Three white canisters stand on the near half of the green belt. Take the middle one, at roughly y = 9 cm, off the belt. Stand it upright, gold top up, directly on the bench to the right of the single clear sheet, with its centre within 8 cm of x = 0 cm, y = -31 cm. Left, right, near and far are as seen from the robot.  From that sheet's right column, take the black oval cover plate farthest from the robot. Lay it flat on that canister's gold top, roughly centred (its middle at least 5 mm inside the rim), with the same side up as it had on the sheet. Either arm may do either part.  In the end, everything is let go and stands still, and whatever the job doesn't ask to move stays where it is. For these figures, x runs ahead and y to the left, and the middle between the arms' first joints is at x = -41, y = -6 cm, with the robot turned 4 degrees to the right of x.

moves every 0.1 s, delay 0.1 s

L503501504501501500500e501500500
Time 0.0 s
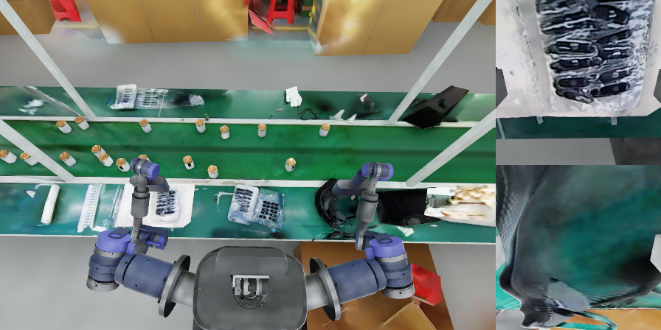C562 R623821373501600500600499500090e631805315 L388819376500600499600499496090e381806321

L514504515505502499500e506501499
L527509528509504498500e511502498
L539512539512506498500e515503497
L550511546514508498500e518503497
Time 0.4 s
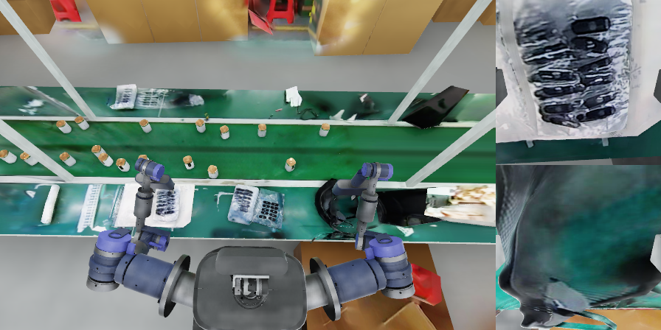C562 R623821373501600500600499500090e631805315 L394821382502600505600498493090e383806321

L559509549516509497500e520503496
L565507549518510496500e522503494
L568503546519511496500e522503493
L569498540518511497500e522502494
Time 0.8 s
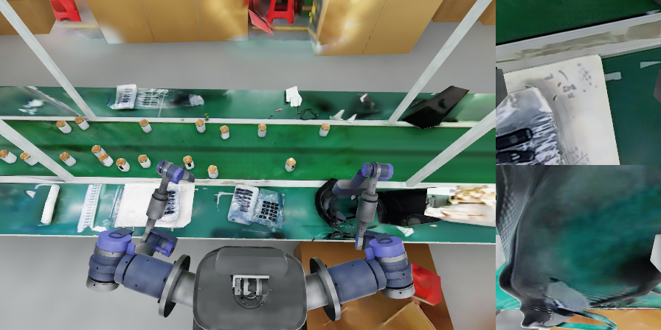C562 R623821373501600500600499500090e631805315 L422826405511594531597497476090e392808318

L565494533516510497500e520501495
L557492526514509497500e517501495
L545492518511507497500e513501495
L528494509507504498500e507501497
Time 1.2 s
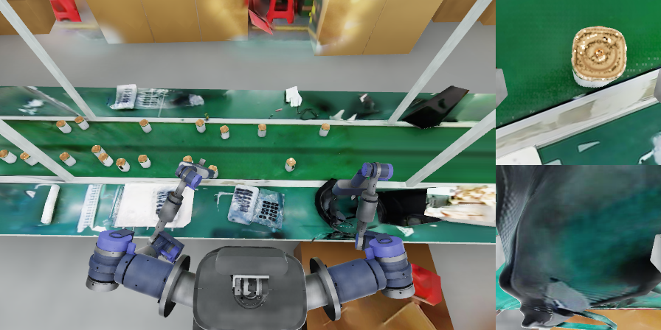C562 R623821373501600500600499500090e631805315 L447825418521585549593499462090e399808316

L511496503503502499500e503500499
L503497501
L502498501
L502498501
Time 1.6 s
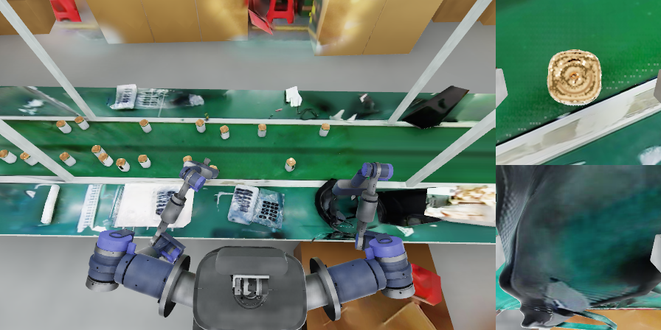C562 R623821373501600500600499500090e631805315 L452824420523583552591500459090e401809315

L502497500
L502498500
L502498501
L501498501
L502497501
L502497501
L501498501
L502498500
L502498500
L501498501
L502497501
L502497501
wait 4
L501510504e499501498
L503534511500502500500e494503493
L502551514500503500500e491504489
L499544509e492504491
L499520503e496502496
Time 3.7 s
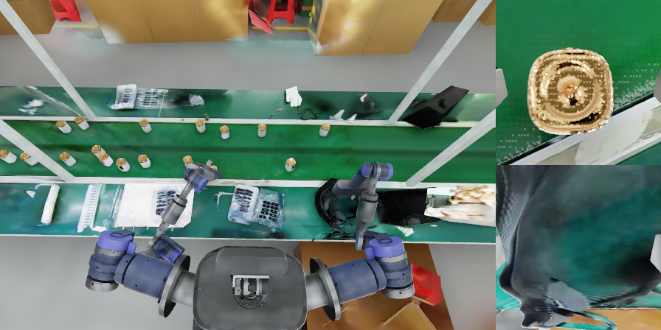C562 R623821373501600500600499500090e631805315 L453838424525582552590500457090e399810312

L499504500
hold
hold
hold
L501500500500501500460
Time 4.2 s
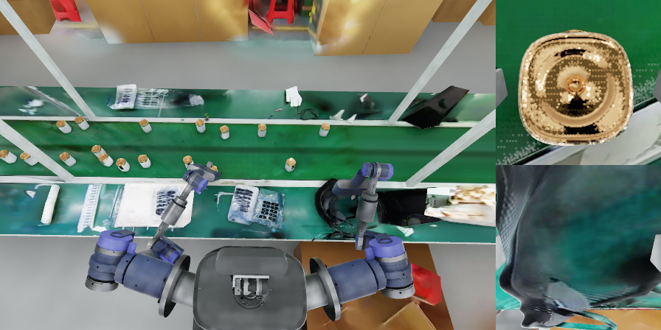C562 R623821373501600500600499500090e631805315 L453841424525582551590500457090e398810311

L500500500500501500460
L500500500500500500473
L500500500500500500493
L500500500500500500494
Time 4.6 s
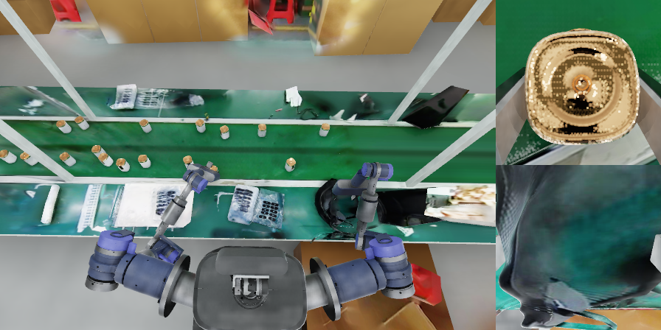C562 R623821373501600500600499500090e631805315 L453842424525582551590500456051e398810312

L500500500500500500494
L500500500500500500504
L500494500
L500487500
L503473499
L506462498
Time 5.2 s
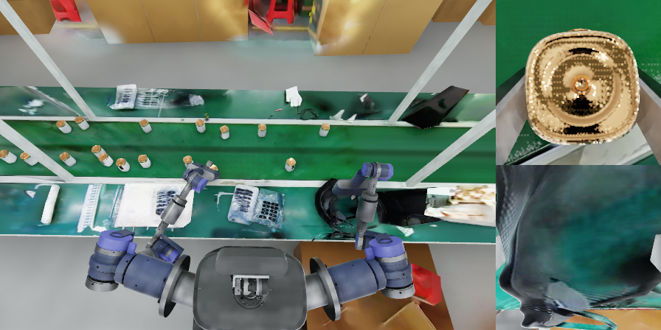C562 R623821373501600500600499500090e631805315 L453838424525582551590500456051e399809313

L511463497
L514467495
L509482497e501495511
L502496500e495498506
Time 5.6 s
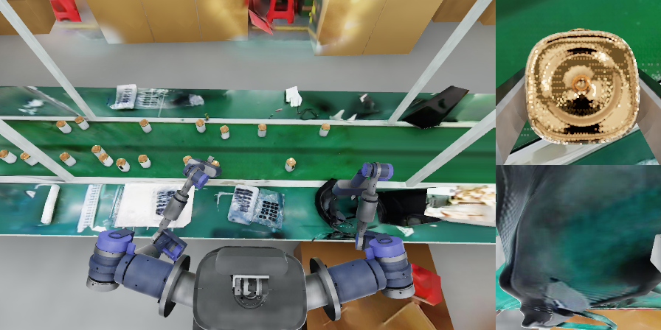C562 R623821373501600500600499500090e631805315 L457823422525582551590500456051e403807318

L500500501
hold
hold
L506499500e501499502
L523496499501503499500e505497506
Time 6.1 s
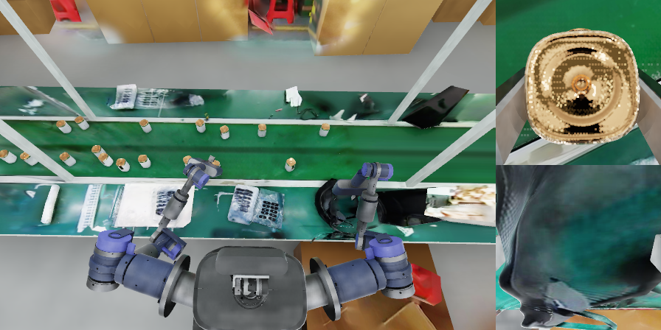C562 R623821373501600500600499500090e631805315 L458823422525582551590499456051e402806320

L545492498502507497500e509494511
L566489495502510496500e513490516
L583487489502512496500e517486521
L593486481502514495500e520483524
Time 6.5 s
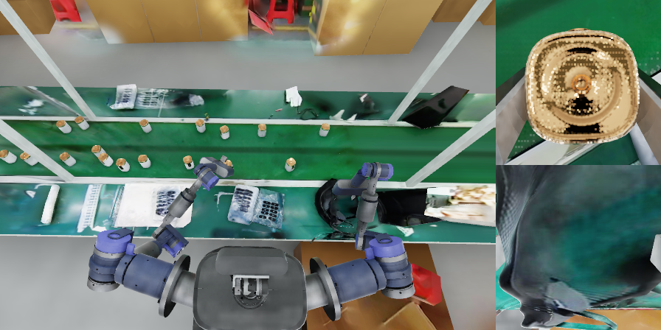C562 R623821373501600500600499500090e631805315 L480820420534580550585497447051e406803325

L599488472501515496500e523480525
L600492464500515497500e526476526
L597496458500515498500e527474526
L590503453500515499500e527472524
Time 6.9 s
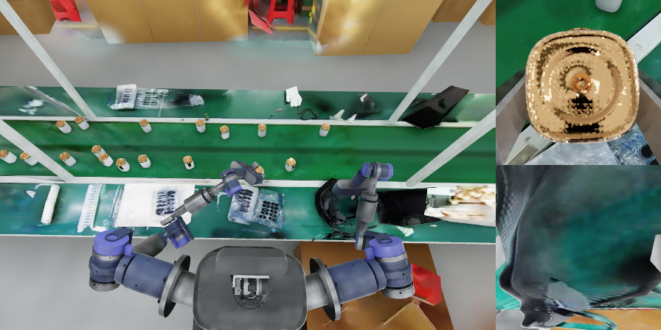C562 R623821373501600500600499500090e631805315 L522816407549577541571492430051e416794335

L578510453500513500500e527471522
L566515454500511502500e527469520
L553520460500509503500e527468518
L541525468500507504500e526469515
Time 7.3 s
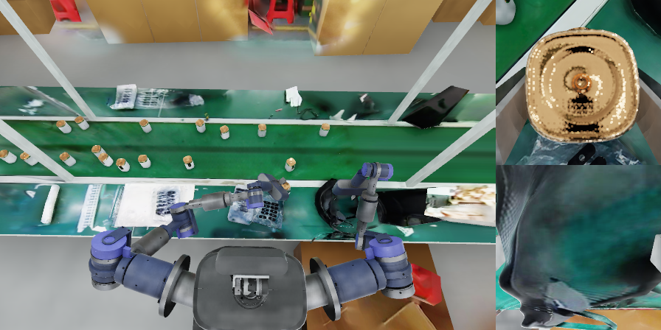C562 R623821373501600500600499500090e631805315 L551820388555578532558492419051e426783344

L530526476500505505500e525470512
L521525485501503505500e523472510
L514522494502501504500e519475507
L509519500502500503500e516478505
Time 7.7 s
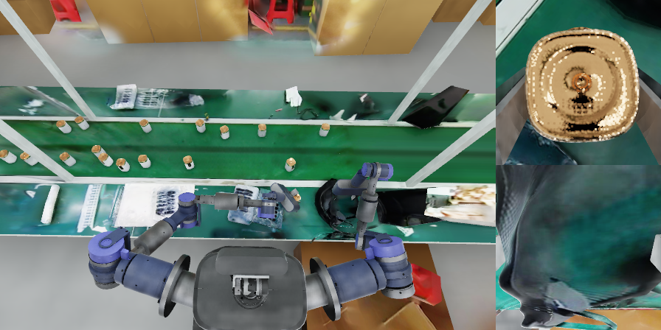C562 R623821373501600500600499500090e631805315 L566832377551581528553496415051e438769349

L506513503502499503500e513482504
L503510504e510487502
L502505503e505493501
L500501502e501497501
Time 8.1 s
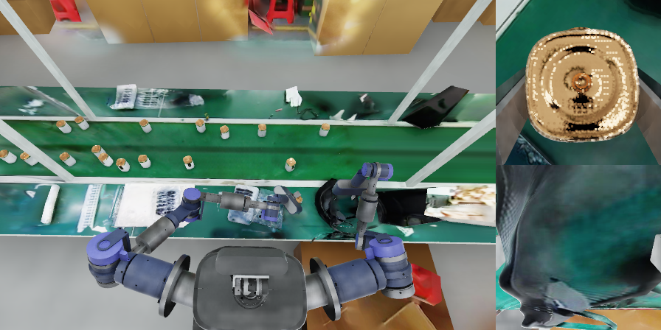C562 R623821373501600500600499500090e631805315 L568837378548582530553500415051e443763351

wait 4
L500501500
L500502500
L500502500
L500503500
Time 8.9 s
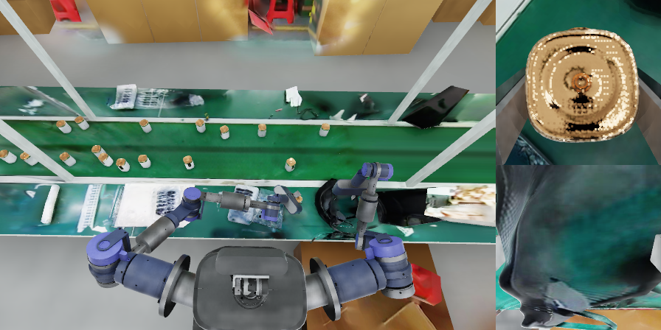C562 R623821373501600500600499500090e631805315 L568838378548582530553500415051e443762351

L500503499
L500502499e502494502
L500502500e503493503
L499502501
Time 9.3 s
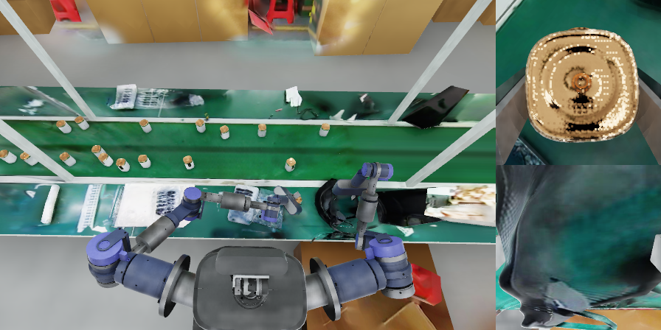C562 R623821373501600500600499500090e631805315 L568839378548582530553500415051e443762351

L500503500
hold
hold
L500502500
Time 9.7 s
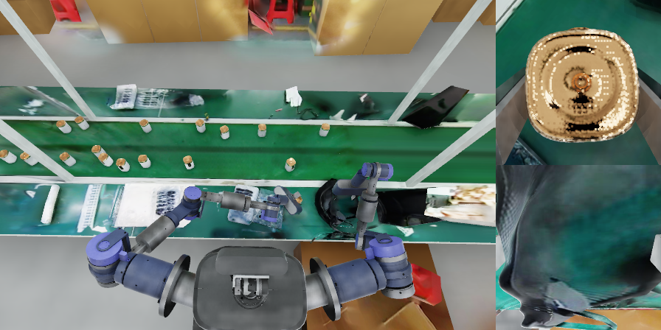C562 R623821373501600500600499500090e631805315 L568840378549582530553500415051e444761351

L500503500
Le503494502
L500500500
L500500500
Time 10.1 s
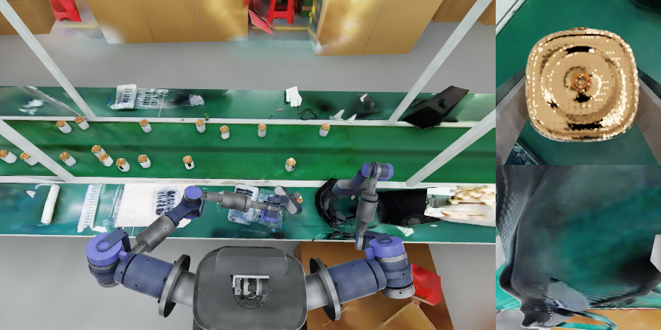C562 R623821373501600500600499500090e631805315 L569840378549582531553500415051e444760352

hold
L500500499
L499499500
hold
L500500500500500500522
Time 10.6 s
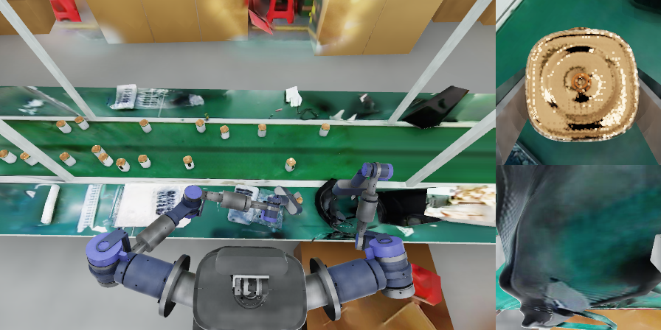C562 R623821373501600500600499500090e631805315 L569840378549582530553500415051e444759352

L500500500500500500522
L500500500500500500509
hold
hold
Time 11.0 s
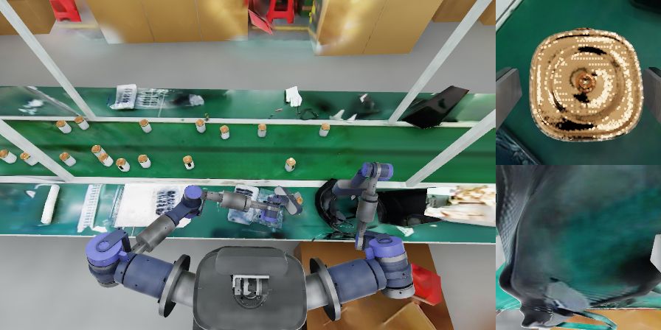C562 R623821373501600500600499500090e631805315 L569840378549582530553500415072e444759352

hold
L497488498
L495476496
L493464496
L492457496
L495474498
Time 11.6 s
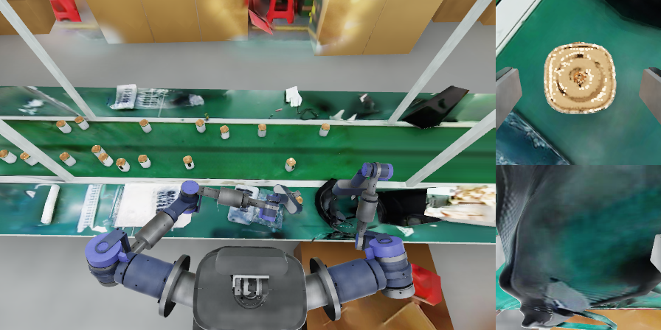C562 R623821373501600500600499500090e631805315 L567828376549582530553500415072e441755356

L499494501
hold
hold
hold
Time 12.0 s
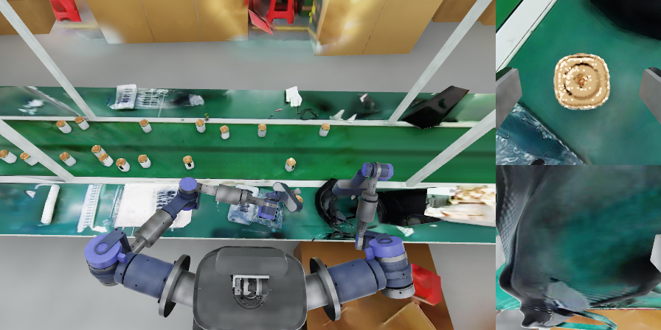C562 R623821373501600500600499500090e631805315 L566824376549582530553500415072e439753358

hold
L493501502499499500500e495501502
L476501510497497501500e481504508
L453502520495494502500e463507514
L432500526494491503500e445509518
L414497530494490504500e431510517
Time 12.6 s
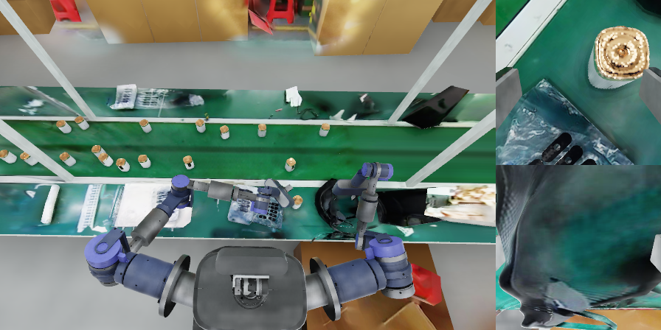C562 R623821373501600500600499500090e631805315 L556824380547584529557497418072e432754362

L400491532494489504500e419509514
L393486529495488503500e413506507
L389481524497488503500e411503500
L392479517499489504500e416500493
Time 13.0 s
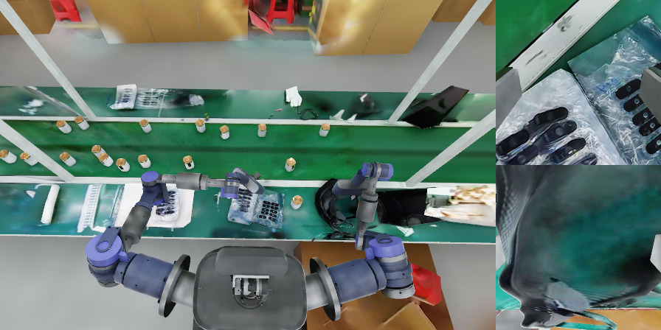C562 R623821373501600500600499500090e631805315 L509819394536589529571494430072e395758367

L399479513500489505500e425496488
L415480506501491504500e437495485
L437482501501494503500e453495486
L461490500501497502500e472496491
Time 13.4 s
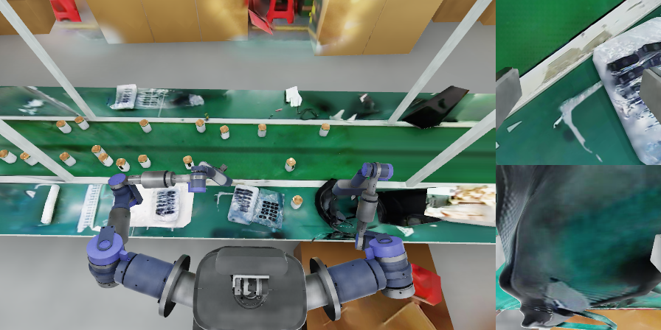C562 R623821373501600500600499500090e631805315 L470810399526590534580499440072e366757364

L485497501e489498496
L497500500
hold
hold
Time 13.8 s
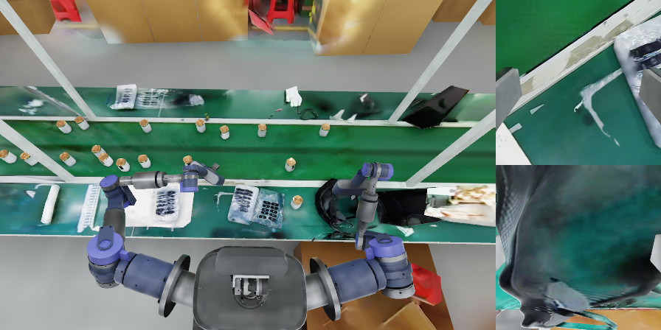C562 R623821373501600500600499500090e631805315 L463808399525591534581500442072e360756362

hold
R495500502500498500500e498500502
R480500507501493501500e494499506
R461500512501486502500e489498511
R444500515501480503500e484496516
R431498516502475503500e480494520
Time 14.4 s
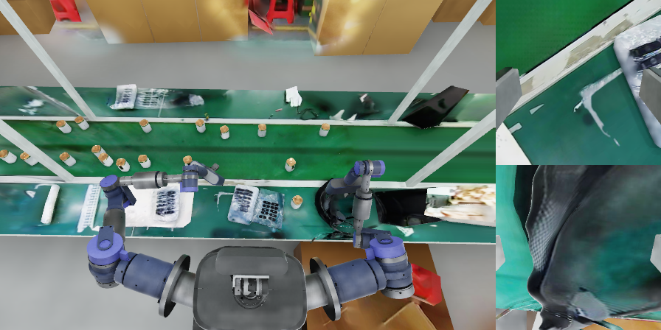C562 R612821377499600501599501515090e627804319 L463808399525591534581500442072e360756362

R422497513502472502500e478492523
R418497507502470502500e476489525
R418498501502469501500e476488525
R422499495501470500500e476486526
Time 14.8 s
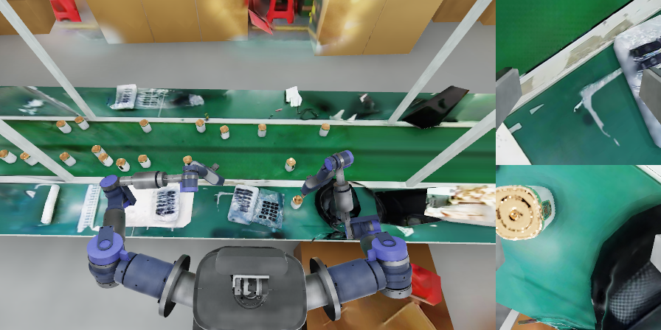C562 R582820382495600502587503550090e619801327 L463808399525591534581500442072e360756362

R430500491501472498500e478484525
R441502488501475497500e480484523
R452503487500478497500e483485520
R465504488500483497500e486487516
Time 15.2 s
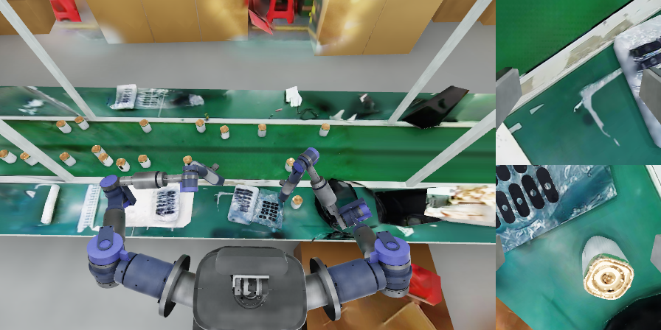C562 R550821378497600501555501584090e610794339 L463808399525591534581500442072e360756362

R476503492500488498500e490490512
R487502495500493498500e494493507
R495501498e497497503
hold
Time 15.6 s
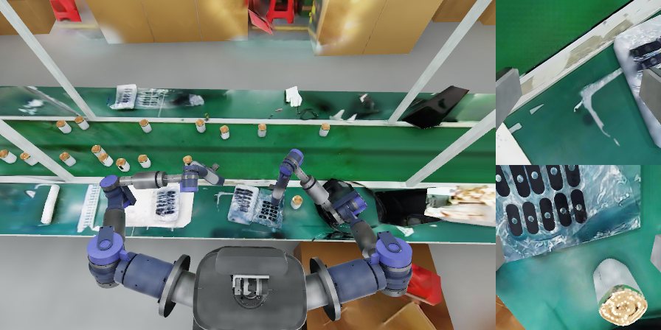C562 R541822375500600500541500591090e606790343 L463808399525591534581500442072e360756362

hold
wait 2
R499514502e503505495
R497546503500501501500e509514485
R498570501500502500500e514521476
